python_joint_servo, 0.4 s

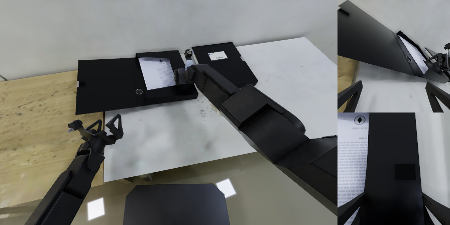R joints -41 2 40 -45 -39 -9 40, 727 -40 28, 55 29 -78, 24 -95 -18, 72. L joints -17 -25 -11 99 50 3 5, 479 255 78, 97 -15 -18, -5 -88 48, 99. Torso joints 60. Base. Camera 216 29 575, 50 0 -86, -2 -100 -1
right.servo_j([-0.713, 0.042, 0.692, -0.786, -0.685, -0.152, 0.690])
right.gripper.move(0.072)
left.servo_j([-0.305, -0.431, -0.184, 1.726, 0.879, 0.046, 0.083])
left.gripper.move(0.099)
torso.move(0.060)
base.move(0.000, 0.000, 0.000)

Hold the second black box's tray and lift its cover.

right.servo_j([-0.715, 0.047, 0.691, -0.791, -0.692, -0.156, 0.687])
right.gripper.move(0.058)
left.servo_j([-0.304, -0.431, -0.183, 1.725, 0.879, 0.046, 0.084])
left.gripper.move(0.100)
